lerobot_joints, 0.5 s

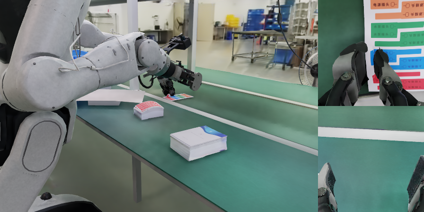R joints -114 -71 87 -135 -79 12 39, 384 -236 169, 88 6 -47, 7 -100 1, 100. L joints 36 -99 -76 -31 82 4 -47, 621 112 11, 48 -8 -87, -16 -99 0, 8. Camera -267 -864 370, 60 73 -31, 77 -64 0
{"right_j1.pos": -114.0, "right_j2.pos": -70.9, "right_j3.pos": 87.1, "right_j4.pos": -134.8, "right_j5.pos": -78.8, "right_j6.pos": 11.9, "right_j7.pos": 38.6, "right_grip.pos": 83, "left_j1.pos": 35.5, "left_j2.pos": -98.6, "left_j3.pos": -75.6, "left_j4.pos": -30.6, "left_j5.pos": 82.5, "left_j6.pos": 4.1, "left_j7.pos": -47.5, "left_grip.pos": 7}

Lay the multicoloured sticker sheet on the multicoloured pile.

{"right_j1.pos": -114.0, "right_j2.pos": -70.9, "right_j3.pos": 87.1, "right_j4.pos": -134.8, "right_j5.pos": -78.8, "right_j6.pos": 11.9, "right_j7.pos": 38.6, "right_grip.pos": 83, "left_j1.pos": 39.2, "left_j2.pos": -97.1, "left_j3.pos": -75.2, "left_j4.pos": -43.0, "left_j5.pos": 82.9, "left_j6.pos": 4.7, "left_j7.pos": -56.2, "left_grip.pos": 0}
